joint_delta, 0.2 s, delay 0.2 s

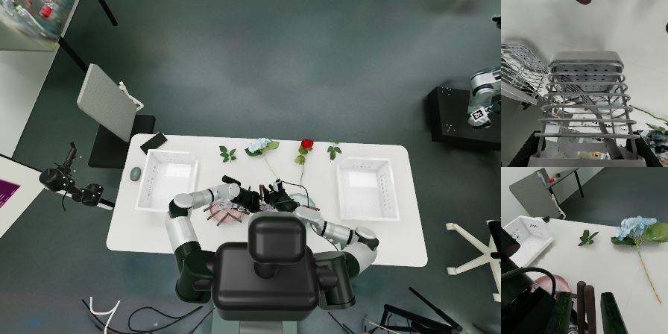R joints -36 -51 56 -120 19 36 -7, 373 -40 242, 72 55 -42, 48 -83 -28, 26. L joints -73 43 -87 -77 133 32 -20, 312 -12 138, -14 -72 -68, 96 6 -26, 78. Camera 49 44 1434, 35 0 -94, 1 -100 0

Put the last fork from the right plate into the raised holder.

R521468488453490522512501 L500500500500500500500458
